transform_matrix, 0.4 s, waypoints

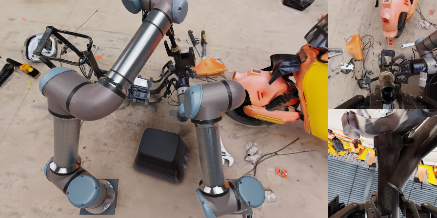R 682 -78 414, 99 8 8, -6 96 -27, 42. L 667 -15 640, 10 -27 -96, -99 5 -11, 30. Camera -91 31 1201, 51 -2 -86, 0 -100 2
right matrix: 0.094 -0.056 0.994 0.682 -0.269 0.960 0.079 -0.078 -0.959 -0.275 0.075 0.414; gripper: 0.042
left matrix: -0.074 -0.993 0.097 0.667 -0.963 0.045 -0.266 -0.015 0.260 -0.113 -0.959 0.640; gripper: 0.030

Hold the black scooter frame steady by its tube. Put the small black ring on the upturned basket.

right matrix: 0.093 -0.057 0.994 0.682 -0.269 0.960 0.080 -0.078 -0.959 -0.275 0.074 0.414; gripper: 0.002
left matrix: -0.070 -0.994 0.085 0.605 -0.968 0.047 -0.247 0.001 0.242 -0.099 -0.965 0.643; gripper: 0.000
